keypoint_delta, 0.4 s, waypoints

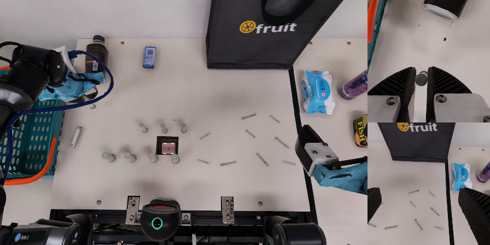R 259 360 90, -1 64 77, 100 -2 3, 96. L -296 596 262, -10 98 16, 93 4 37, 13. Camera 691, -1 96 29, 100 1 0

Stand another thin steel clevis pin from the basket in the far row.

R500500500500500500500499500 L511494471536497495557502525
